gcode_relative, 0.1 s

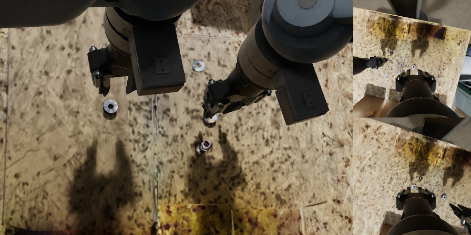R 380 -56 35, 0 0 -100, -23 97 0, 31. L 399 107 76, 0 0 -100, -12 99 0, 32. Camera 148 199 700, 31 -26 -91, -9 -97 25

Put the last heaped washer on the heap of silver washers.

T1 G91 G1 X6.2 Y0.1 Z-1.6 A0.0 B0.0 C0.0 S32.3
T2 G91 G1 X0.0 Y0.0 Z0.0 A0.0 B0.0 C0.0 S32.4
